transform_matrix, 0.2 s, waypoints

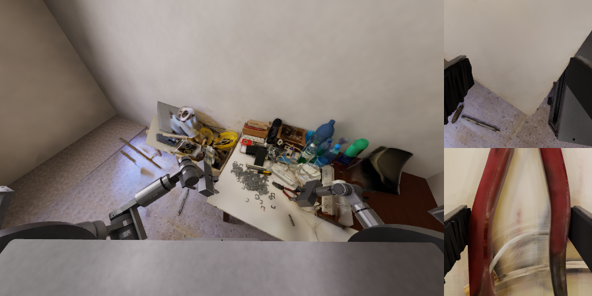R 456 -455 19, 28 33 -90, 76 -65 0, 63. L 449 36 151, 7 -42 -91, -99 -16 0, 64. Base. Camera 63 0 953, 64 0 -77, 1 -100 0
right matrix: 0.589 0.759 0.277 0.456 0.685 -0.651 0.327 -0.455 0.428 -0.003 -0.904 0.019; gripper: 0.063
left matrix: 0.140 -0.988 0.069 0.449 -0.896 -0.156 -0.417 0.036 0.423 -0.004 -0.906 0.151; gripper: 0.064
base: 0.000 0.000 0.000

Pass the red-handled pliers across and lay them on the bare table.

right matrix: 0.589 0.759 0.276 0.455 0.686 -0.651 0.325 -0.454 0.426 -0.003 -0.905 0.029; gripper: 0.023
left matrix: 0.139 -0.988 0.069 0.449 -0.895 -0.155 -0.418 0.036 0.424 -0.004 -0.906 0.151; gripper: 0.062
